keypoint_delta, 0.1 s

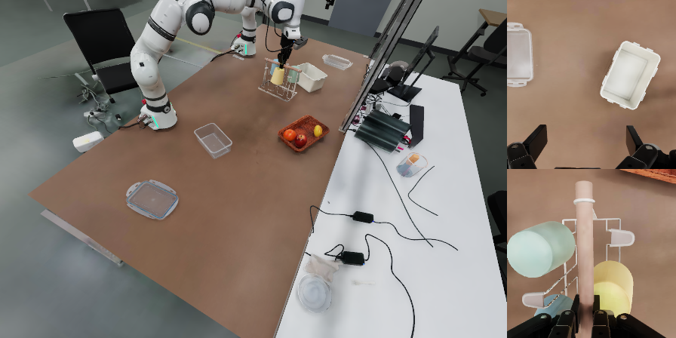R 217 603 1214, -2 100 0, -56 -1 -83, 16. L 522 408 1619, 4 100 -1, -53 1 -85, 88. Camera 868, 6 81 59, 100 -7 0

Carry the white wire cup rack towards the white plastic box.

R508503500495499487513500515 L500500500498500496502500504
